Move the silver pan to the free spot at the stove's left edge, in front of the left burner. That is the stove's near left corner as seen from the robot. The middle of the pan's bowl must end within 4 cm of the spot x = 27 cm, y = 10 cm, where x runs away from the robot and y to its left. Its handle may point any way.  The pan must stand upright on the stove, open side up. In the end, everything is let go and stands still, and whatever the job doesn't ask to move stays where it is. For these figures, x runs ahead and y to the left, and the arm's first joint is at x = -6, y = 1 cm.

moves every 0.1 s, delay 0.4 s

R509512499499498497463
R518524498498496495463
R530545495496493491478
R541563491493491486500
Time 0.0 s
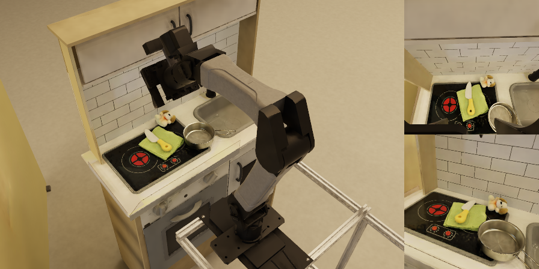C544 R476669456454567558579501562074

R540574492492489484500
R536575494493487484500
R523569499493487486500
R514567502492488487500
R504557503492490489500
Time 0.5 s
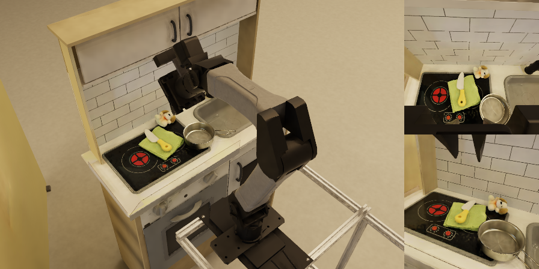C544 R486681456458572555577496564037

R502547499492493491500
R502531496494495494500
R503523493495497496500
R504519492495498497500
R505519491495499497500
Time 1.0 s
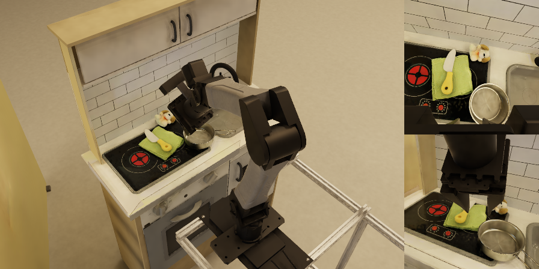C544 R492701460463580547567488573036

R504519490494499497500
R504519490494499497500
R504516492495499497500
R503510494497500498500
R501504497
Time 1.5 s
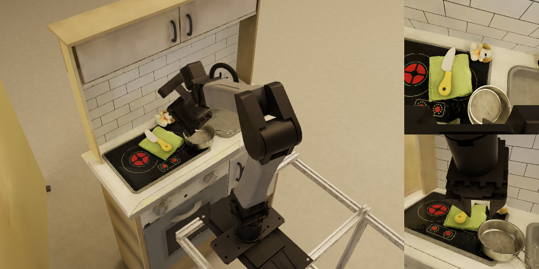C544 R492704461463581546565487575036

hold
hold
hold
R497511505
R493522511
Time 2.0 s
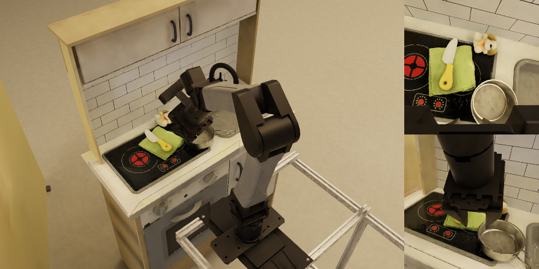C544 R493708459465583542564488576036

R492527512
R493526509
R494517507
R494512506
R496506503
R497502502
R498500501
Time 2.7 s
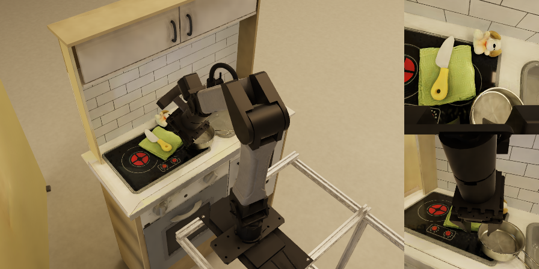C544 R491716463465584542564489576036

R498499501
R498500501
R498500501
R498500501
hold
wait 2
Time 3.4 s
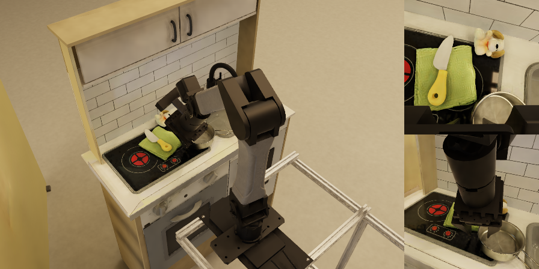C544 R490719464465584542564489576036

hold
R500500500500500500463
R500500500500500500463
R500500500500500500479
hold
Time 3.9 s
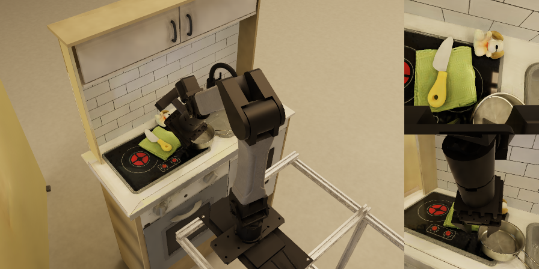C544 R489719464465584542565489576036

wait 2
R500488499
R500476498
R495457491
R488440490503500502496
R484444501508500505496
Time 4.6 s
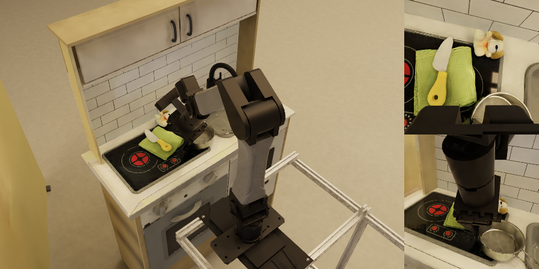C544 R489719464465584542565489575004

R487456513510501506496
R495473512507502504496
R498481508505501502496
R498482508505501502496
R498482508505501502496
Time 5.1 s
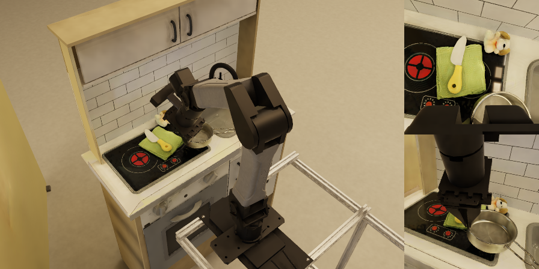C544 R488709457467587537563491577004

R498482507505501502496
R498485506504500502496
R499492503
hold
hold
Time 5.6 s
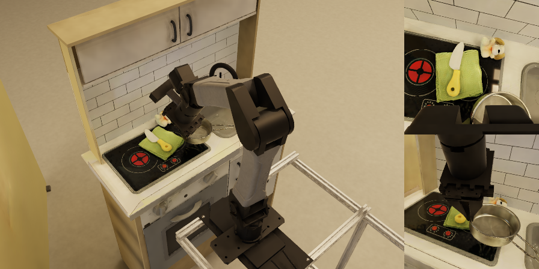C544 R488707459466586539564490576004

R500502499
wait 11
R489501490
R478500480
R461500466
R453499458
R450498454500505500496
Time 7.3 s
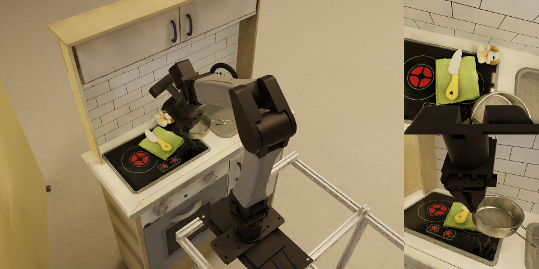C544 R487703460465584542564489576004

R450497455500508500496
R449502461501509501496
R448509465502510501496
R464526475501510501496
R476536487501509501496
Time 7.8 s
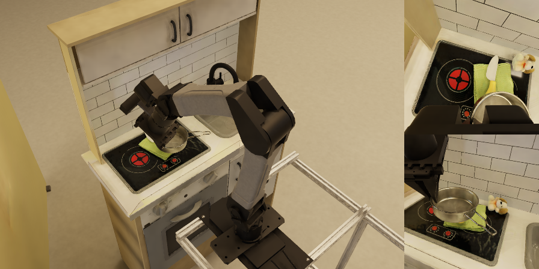C544 R469704443464585538558488581004

R491536497501508501496
R505539498500506497496
R510533498499504496496
R508526497499503496496
R506517497500502497496
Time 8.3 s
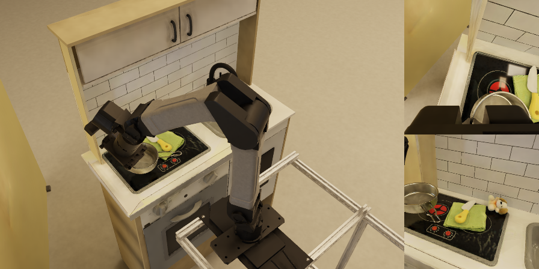C544 R449709430462583541561489579004

R506514498
R506512497
R506512497
R506512497
R506512497
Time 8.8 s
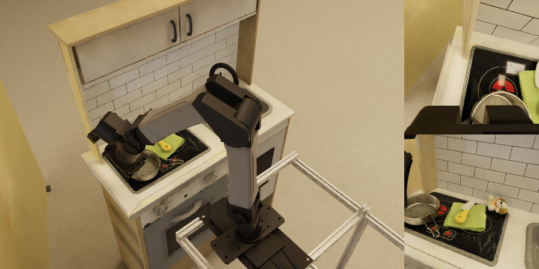C544 R450716430465583543564488576004

R505510497
R503506499
R501502500
R501502499
R501502499
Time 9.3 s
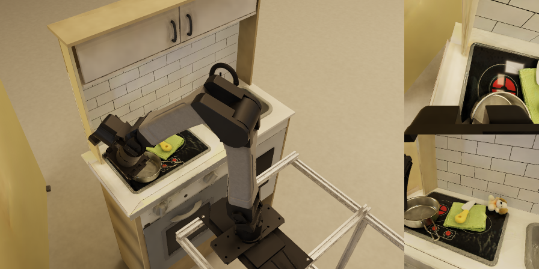C544 R451718430466584543564487576004

R501502499
R501502499
R501502499
R501502499
R501502499
R501502499
R501502499
R501502499
R501502499
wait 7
R500500499499500500533
R500500499499500500533
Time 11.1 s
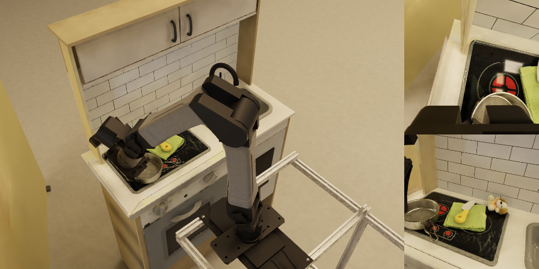C544 R452719430467584544564486575004

R499499500500500500526
R497494502
R497493502
R497493502
R497493502
R496493502
R503477494
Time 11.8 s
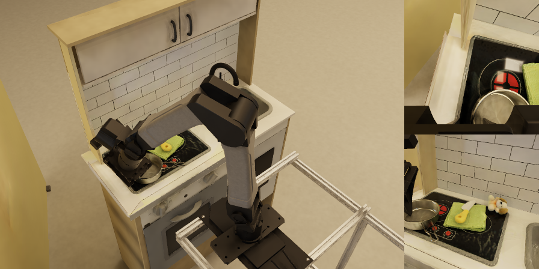C544 R452721429468585542564487575037

R509461485
R511443479502500504500
R508433479503501508500
R500450489504502509500
R493471498504502508500
R494489503502502504500
R497495503
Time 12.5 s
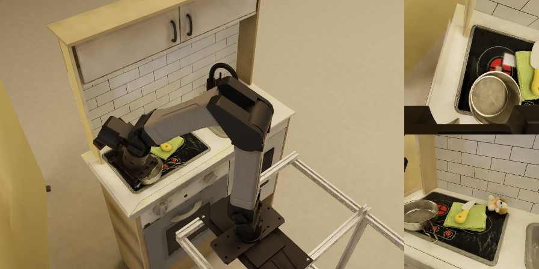C544 R460711422472588540562485577037

R497495503
R497495503
R497495503
R498496502
R499497502
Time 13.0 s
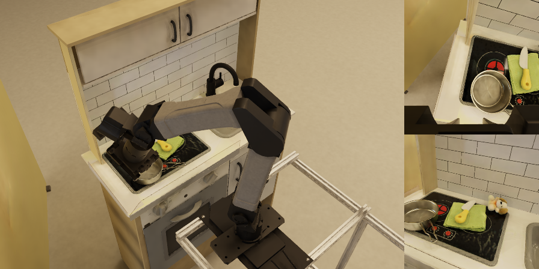C544 R459702420467585542563487576037

R500498501
hold
hold
hold
hold
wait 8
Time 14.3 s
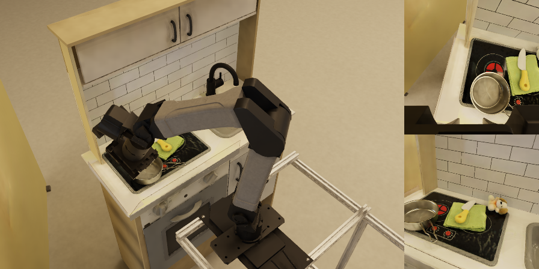C544 R459701421466584543564487576037

done
